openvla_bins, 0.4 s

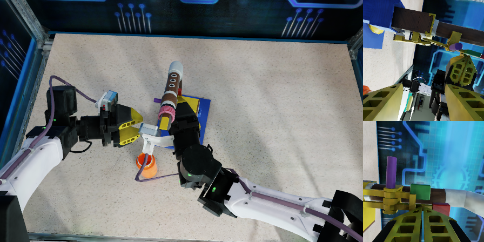R -6 -44 648, -18 -90 39, -9 -38 -92, 0. L -109 13 698, 97 -4 22, 16 -59 -79, 50. Camera 826, 1 -43 -90

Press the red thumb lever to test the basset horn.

129 140 124 127 127 121 0 128 128 128 128 128 128 138
